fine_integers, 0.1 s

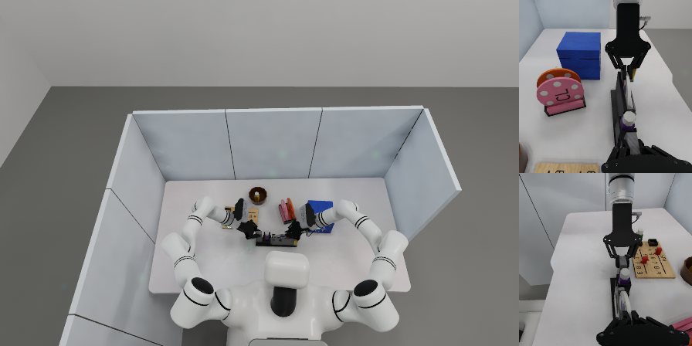R 368 -46 112, 0 67 -74, 100 -2 -2, 6. L 378 84 87, -1 -66 -76, -100 1 1, 16. Camera -181 45 1381, 57 3 -82, 2 -100 -2
36768,-4552,11159,-18187,-17634,-6826,588,37792,8419,8680,17920,-18130,6630,1596

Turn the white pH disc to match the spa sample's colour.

36923,-3907,11461,-18987,-18855,-5727,0,37751,8404,8679,17930,-18122,6641,0
